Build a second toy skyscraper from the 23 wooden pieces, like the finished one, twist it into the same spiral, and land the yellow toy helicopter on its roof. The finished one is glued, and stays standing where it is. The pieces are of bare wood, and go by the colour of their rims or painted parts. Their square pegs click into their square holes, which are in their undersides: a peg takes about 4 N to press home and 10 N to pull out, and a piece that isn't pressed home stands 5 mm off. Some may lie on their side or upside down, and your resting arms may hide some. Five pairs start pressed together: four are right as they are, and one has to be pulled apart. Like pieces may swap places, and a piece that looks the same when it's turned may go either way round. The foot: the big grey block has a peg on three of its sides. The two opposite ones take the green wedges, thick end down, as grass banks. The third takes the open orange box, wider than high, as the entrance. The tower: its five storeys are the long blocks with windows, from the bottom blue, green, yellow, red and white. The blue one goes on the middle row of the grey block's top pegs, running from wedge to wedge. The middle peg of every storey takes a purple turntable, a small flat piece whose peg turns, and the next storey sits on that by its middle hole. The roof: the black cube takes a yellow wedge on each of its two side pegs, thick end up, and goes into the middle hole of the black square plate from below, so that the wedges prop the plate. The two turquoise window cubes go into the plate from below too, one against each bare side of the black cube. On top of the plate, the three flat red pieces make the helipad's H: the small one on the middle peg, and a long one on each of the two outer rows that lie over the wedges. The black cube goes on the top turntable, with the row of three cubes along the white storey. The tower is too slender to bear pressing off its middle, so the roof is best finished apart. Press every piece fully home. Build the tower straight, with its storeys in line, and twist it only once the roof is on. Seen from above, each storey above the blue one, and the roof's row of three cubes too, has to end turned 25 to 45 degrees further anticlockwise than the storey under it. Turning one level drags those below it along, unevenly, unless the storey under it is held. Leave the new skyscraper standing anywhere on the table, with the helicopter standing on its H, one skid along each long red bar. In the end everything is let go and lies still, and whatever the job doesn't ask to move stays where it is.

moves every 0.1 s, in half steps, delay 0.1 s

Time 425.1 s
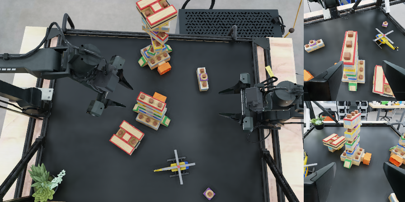C574 R553691305406532504505502600069 L477678304577559475466504406056

L415502501497484489500
L417510503497484487500
L422520507495484486500
L430526507495484486500
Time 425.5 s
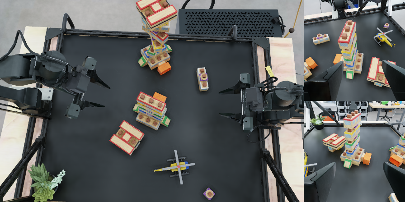C574 R553691305406532504505502600069 L460678305584551483477505403056

L436532508493484486500
L444536508493486486500
L456534511493486486500
L464534509495488488500
